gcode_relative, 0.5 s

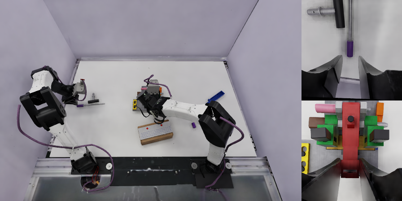R 343 0 84, 79 1 -62, 1 -100 1, 30. L 354 442 70, 6 -46 -89, -99 -12 0, 32. Camera -109 13 853, 51 -1 -86, -1 -100 1

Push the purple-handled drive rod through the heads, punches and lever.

T1 G91 G1 X0.0 Y0.0 Z0.0 A0.0 B0.0 C0.0 S0.0
T2 G91 G1 X-0.4 Y-0.2 Z-0.1 A0.0 B0.0 C0.0 S33.0
